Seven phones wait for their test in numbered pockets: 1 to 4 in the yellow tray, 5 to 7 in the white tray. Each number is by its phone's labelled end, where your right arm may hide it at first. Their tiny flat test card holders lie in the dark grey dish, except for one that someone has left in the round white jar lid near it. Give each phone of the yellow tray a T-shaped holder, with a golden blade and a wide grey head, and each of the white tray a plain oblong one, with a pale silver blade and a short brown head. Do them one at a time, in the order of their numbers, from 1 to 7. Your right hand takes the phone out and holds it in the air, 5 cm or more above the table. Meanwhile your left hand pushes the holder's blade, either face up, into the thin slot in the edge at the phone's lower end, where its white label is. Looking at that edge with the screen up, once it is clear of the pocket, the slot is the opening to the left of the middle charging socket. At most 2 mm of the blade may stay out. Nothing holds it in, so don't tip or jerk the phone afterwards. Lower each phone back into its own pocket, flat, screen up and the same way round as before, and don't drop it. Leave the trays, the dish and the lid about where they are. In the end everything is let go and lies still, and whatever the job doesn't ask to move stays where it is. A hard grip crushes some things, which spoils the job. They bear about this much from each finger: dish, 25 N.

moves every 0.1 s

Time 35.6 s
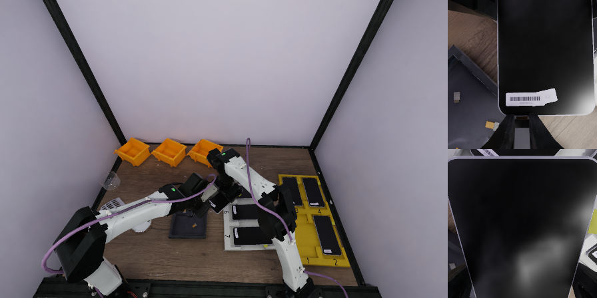C547 R505690356504600494563493423076 L485689348534588532566502425011

R499500498
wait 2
L501499500500500500514
L501500500500500500512
L500500500500500500511
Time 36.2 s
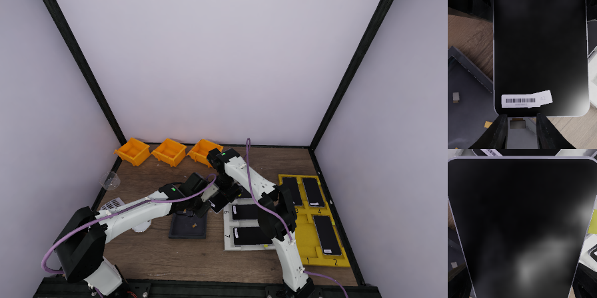C547 R505690356504600494563493423076 L485689348535588531565501424022

R501500498
R501500498
R501500498
R501500498 L498501499
R501500498 L496501497
R502500499 L494500495
R502500499 L492500493
R502500499 L490500491
R501500498 L491500491
L490501490
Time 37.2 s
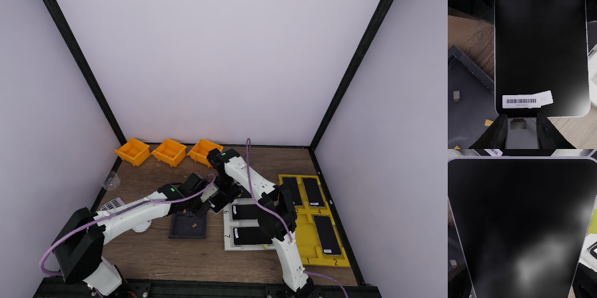C547 R504690355503600492563493423076 L485688348535588532565501424022

R502500501 L490501489
R502500503 L490503490
R502500503 L491502491
R501500503 L492501493
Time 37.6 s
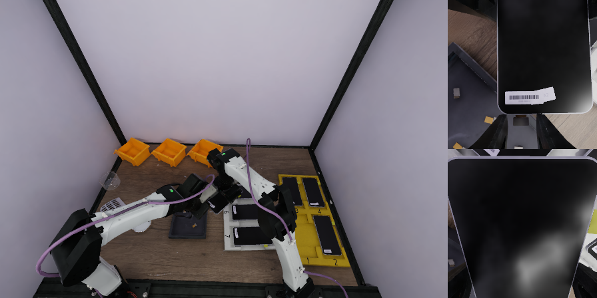C547 R504690354503600492563492423076 L484688347535588532565501424022

R501500503 L492502493
R501500503 L493502493
R501500503 L493502492
R501501503 L495501494
R501501502 L497499497
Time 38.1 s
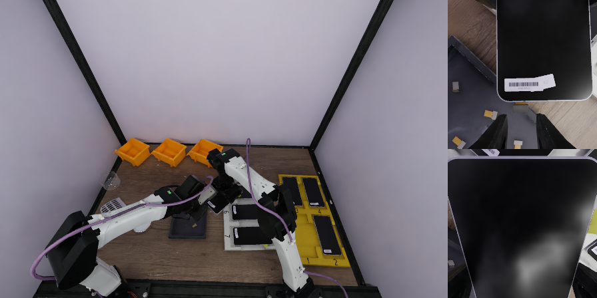C547 R505690355503600492563492423076 L483689345535588531565501424022

R500500502
hold
L499502499
L499502499
